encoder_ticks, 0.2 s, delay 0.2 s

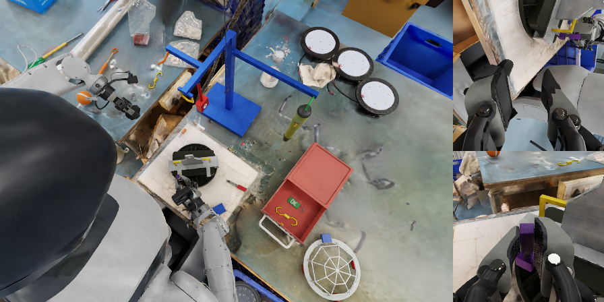R joints -98 -52 49 -108 -84 -23 -21, 222 38 114, 32 95 1, 95 -32 1, 13. L joints 88 -15 -80 -93 -36 -19 -73, 317 318 177, 5 -80 -60, -15 -60 78, 24. Camera 190 -218 992, 25 18 -95, 58 -81 0
935,1455,2603,822,1091,1788,1811,13,3049,1879,1138,992,1644,1828,1216,24

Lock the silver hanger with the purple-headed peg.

941,1448,2598,844,1082,1787,1796,0,3049,1879,1138,992,1644,1828,1216,24
